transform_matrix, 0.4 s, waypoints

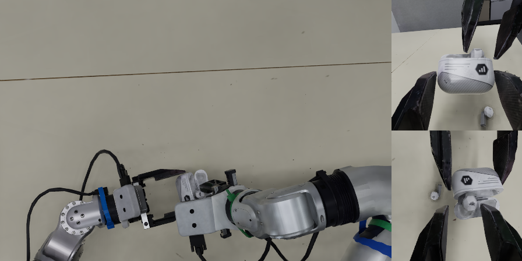R 208 -5 122, 26 41 -87, 92 16 35, 28. L 224 32 105, 23 -97 -6, -97 -22 -13, 54. Camera 81 17 940, 28 -1 -96, -4 -100 0
right matrix: -0.284 0.922 0.265 0.208 0.899 0.160 0.409 -0.005 0.335 0.354 -0.873 0.122; gripper: 0.028
left matrix: -0.114 -0.967 0.226 0.224 -0.090 -0.216 -0.972 0.032 0.989 -0.131 -0.062 0.105; gripper: 0.054

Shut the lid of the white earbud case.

right matrix: -0.298 0.940 0.165 0.215 0.854 0.186 0.485 -0.024 0.426 0.285 -0.859 0.138
left matrix: -0.109 -0.972 0.206 0.223 0.016 -0.209 -0.978 0.031 0.994 -0.104 0.039 0.111; gripper: 0.012
